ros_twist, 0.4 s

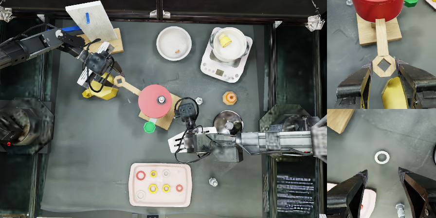R -35 -118 57, 0 0 -100, 27 -96 0, 47. L 156 126 115, -39 -65 -65, -86 51 1, 36. Camera 3 -17 860, 9 -1 -100, 3 -100 1

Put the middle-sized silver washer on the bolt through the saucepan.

right_twist: {linear: {x: -0.002, y: 0.001, z: -0.070}, angular: {x: 0.00, y: 0.00, z: 0.00}}
right_gripper: {position: 0.047}
left_twist: {linear: {x: 0.000, y: 0.000, z: 0.000}, angular: {x: 0.00, y: 0.00, z: 0.00}}
left_gripper: {position: 0.000}
